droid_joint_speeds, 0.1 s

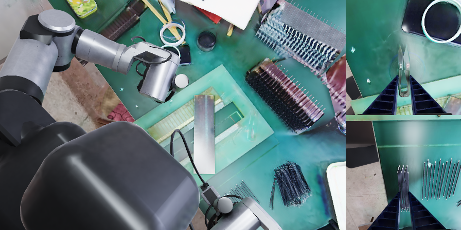R joints -41 -69 78 -135 -42 75 -85, 167 -241 37, 0 0 -100, 98 -20 0, 18. L joints -50 47 -63 -105 47 90 -42, 332 199 44, 12 23 -97, 90 -44 0, 23. Camera 124 -61 1057, 17 15 -97, 67 -74 0

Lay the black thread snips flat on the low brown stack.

[0.01, 0.00, 0.00, 0.01, 0.01, -0.01, -0.01, 0.87, 0.00, 0.00, 0.00, -0.01, 0.00, 0.01, -0.02, 0.90]
